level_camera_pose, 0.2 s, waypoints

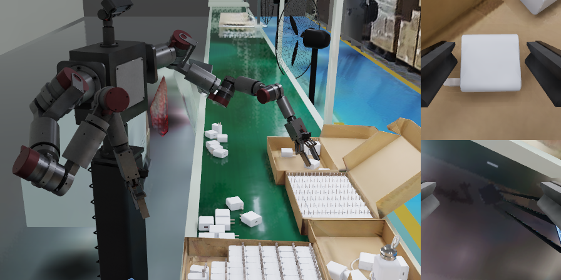R -197 700 1287, 26 96 -11, 34 -20 -92, 82. L 443 828 1987, 44 82 -37, -64 0 -76, 62. Camera 857, 0 34 94, 100 0 0
R451675572526596489534480408082 L611707747544582463436500424062

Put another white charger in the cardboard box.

L611707747544582463436500423064
